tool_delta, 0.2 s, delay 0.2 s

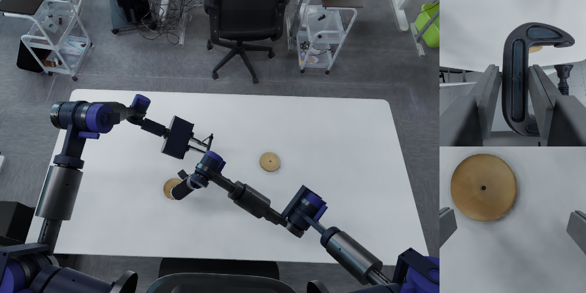R -120 1148 388, -23 93 28, 78 0 63, 90. L -47 1124 534, 86 48 -17, 25 -11 96, 23. Camera 1236, 1 90 44, 100 -1 0

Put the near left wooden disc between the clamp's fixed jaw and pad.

R495488512500500500500 L500500500500500500477
